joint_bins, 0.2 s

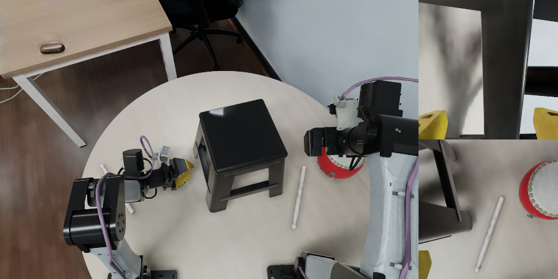R joints -13 78 96 -83 -5 -11, 277 -280 302, 44 -1 -90, -1 -100 0, 94. L joints 4 105 34 23 71 -44, 318 92 74, 27 -93 -24, 8 -23 97, 62. Camera -34 17 889, 50 0 -87, -4 -100 -2

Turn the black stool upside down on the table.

128 128 128 128 128 128 255 128 128 129 125 128 130 168
